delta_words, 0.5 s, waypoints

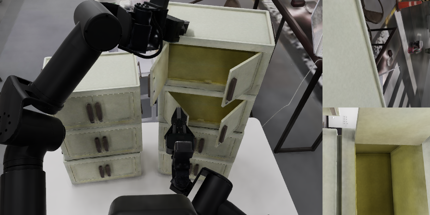R 66 655 601, -2 -32 95, 100 0 2, 0. L 72 428 718, 55 40 73, 80 -1 -60, 0. Camera 1188, 2 72 69, 100 -2 0

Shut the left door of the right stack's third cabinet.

R right 49 down 17 away 63 cw 1 tipright 1 L right 1 down 9 near 1 tipnear 1 tipleft 1
